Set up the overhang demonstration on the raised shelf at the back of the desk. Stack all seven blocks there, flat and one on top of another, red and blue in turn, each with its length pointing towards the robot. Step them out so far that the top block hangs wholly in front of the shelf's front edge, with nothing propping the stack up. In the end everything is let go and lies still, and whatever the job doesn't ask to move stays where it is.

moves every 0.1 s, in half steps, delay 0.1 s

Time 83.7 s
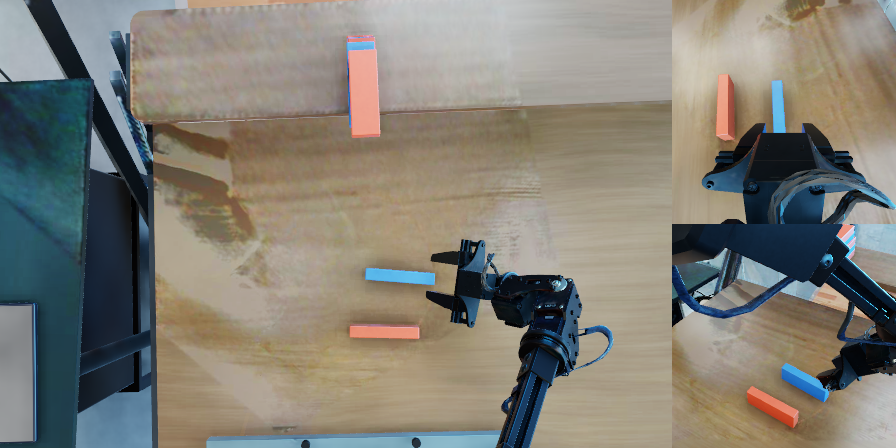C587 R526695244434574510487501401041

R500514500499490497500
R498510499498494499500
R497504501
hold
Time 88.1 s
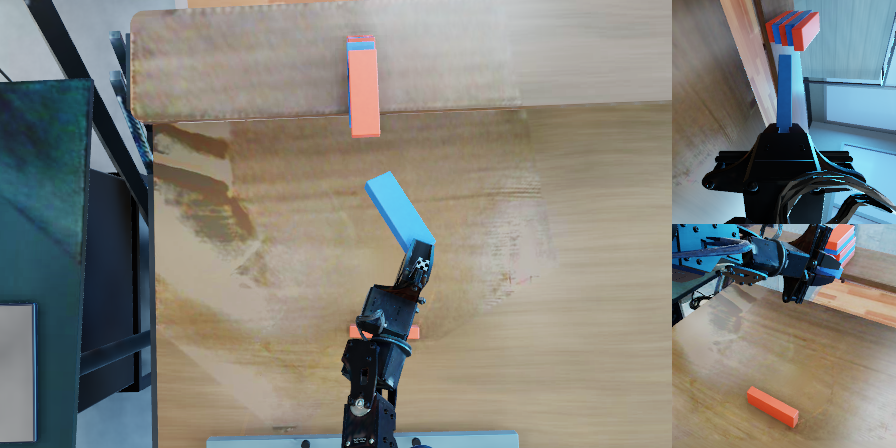C587 R515652255537533587487594470014

R454460549529520487490
R469478532517510492490
R471496536514514492490
R474498547518524490490
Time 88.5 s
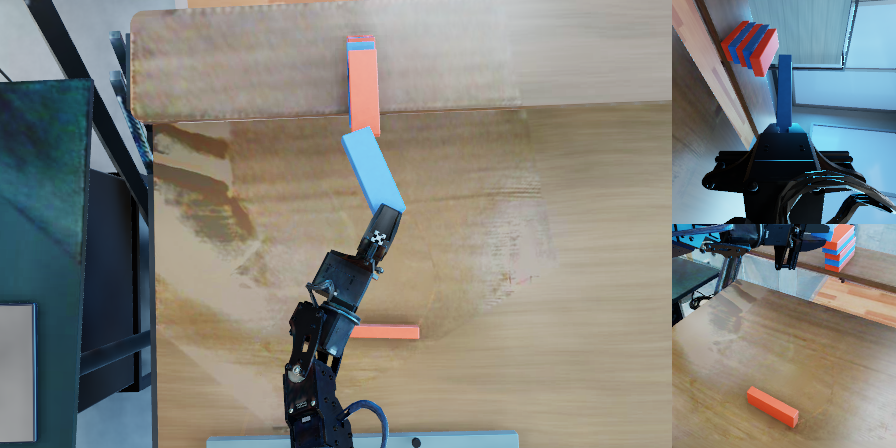C587 R510647261548519586491598484014

R473504540511514493490
R480514532507514493490
R491514530510522492490
R487520532507518493490
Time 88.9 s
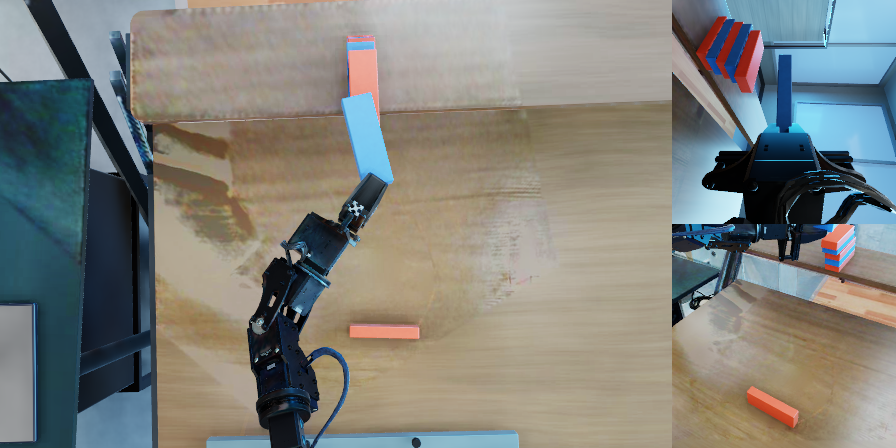C587 R506649269560509579496600492014

R490514520505510496490
R496510514505510496490
R499510513505510496490
R496512514504508498490
